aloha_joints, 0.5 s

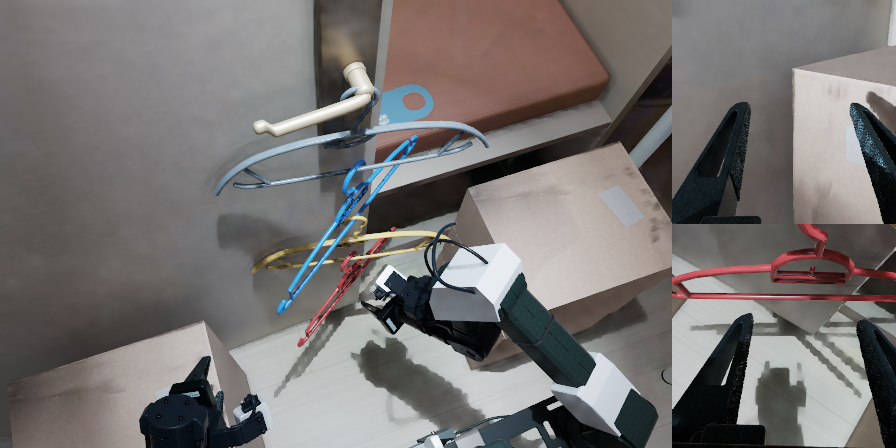R joints 32 150 -29 -83 -5 1, 369 -120 50, 71 35 -61, 46 -89 3, 60. L joints -26 88 -20 -27 1 74, 282 204 243, 67 -32 -67, -70 4 -72, 57. Camera 78 87 1119, 39 -16 -91, -38 -93 0
[-0.454, 1.537, -0.348, -0.476, 0.014, 1.297, 0.57, 0.560, 2.615, -0.504, -1.446, -0.080, 0.025, 0.59]

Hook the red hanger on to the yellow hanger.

[-0.454, 1.537, -0.349, -0.476, 0.014, 1.297, 0.57, 0.576, 2.578, -0.448, -1.439, -0.085, 0.040, 0.59]
